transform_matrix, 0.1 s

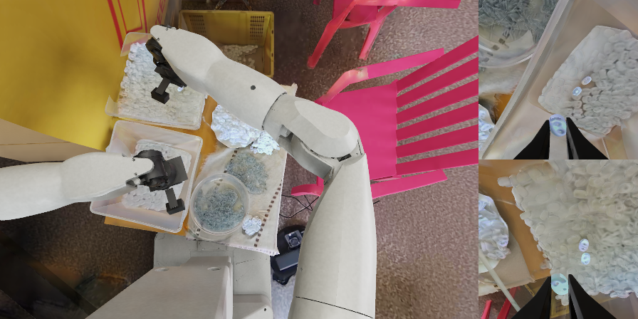R 661 43 164, -1 0 -100, 48 88 0, 15. L 367 64 169, 2 -1 -100, -30 95 -2, 14. Camera 277 -122 959, 17 -1 -99, -3 -100 0
right matrix: -0.876 0.481 -0.006 0.661 0.481 0.876 0.001 0.043 0.006 -0.002 -1.000 0.164; gripper: 0.015
left matrix: -0.954 -0.298 0.017 0.367 -0.298 0.955 -0.011 0.064 -0.013 -0.016 -1.000 0.169; gripper: 0.014

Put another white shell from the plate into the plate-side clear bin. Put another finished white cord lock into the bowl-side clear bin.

right matrix: -0.888 0.460 -0.006 0.694 0.460 0.888 0.000 0.102 0.006 -0.003 -1.000 0.123; gripper: 0.000
left matrix: -0.949 -0.316 0.010 0.397 -0.316 0.949 -0.001 0.145 -0.009 -0.004 -1.000 0.082; gripper: 0.000
